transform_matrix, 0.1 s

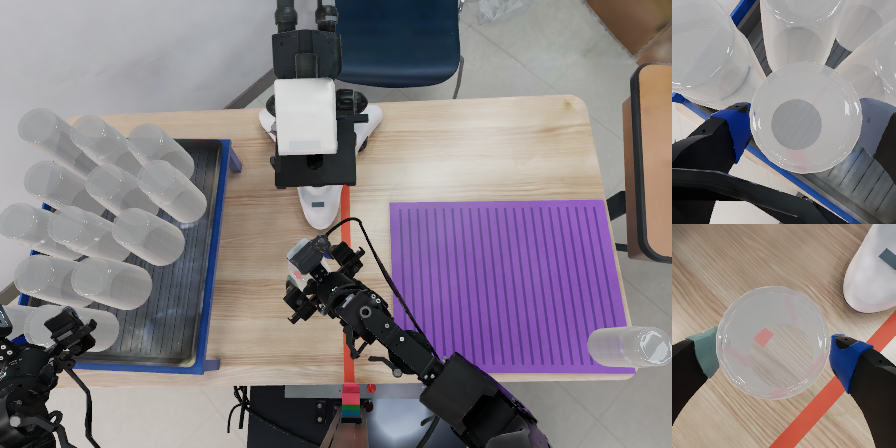R 292 75 103, 51 50 -70, 70 -71 0, 67. L 180 432 245, 58 38 -72, 54 -84 0, 60. Camera 141 -13 868, 29 4 -96, 0 -100 -5
right matrix: 0.499 0.704 0.506 0.292 0.495 -0.710 0.501 0.075 0.711 0.001 -0.703 0.103; gripper: 0.067
left matrix: 0.605 0.545 0.581 0.180 0.392 -0.839 0.378 0.432 0.693 -0.001 -0.721 0.245; gripper: 0.060

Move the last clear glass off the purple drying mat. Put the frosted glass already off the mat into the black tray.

right matrix: 0.498 0.709 0.499 0.291 0.499 -0.705 0.504 0.075 0.710 -0.002 -0.705 0.103; gripper: 0.083
left matrix: 0.605 0.545 0.581 0.180 0.393 -0.839 0.378 0.432 0.693 -0.001 -0.721 0.245; gripper: 0.076
